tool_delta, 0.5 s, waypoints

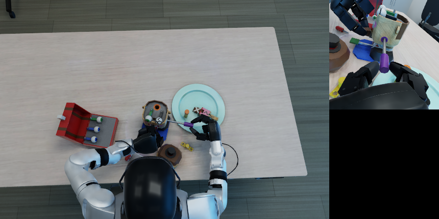R 119 976 284, -91 31 29, 19 -30 93, 16, tips -8 71 128, -9 94 128, -47 40 57. L -45 986 258, 17 61 77, 98 0 -21, 23, tips 3 68 122, 2 99 128, 45 46 56. Camera 1064, 0 94 34, 100 -1 0

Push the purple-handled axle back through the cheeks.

R500500500500500500484t500500500 L508499507501500500477t500500500
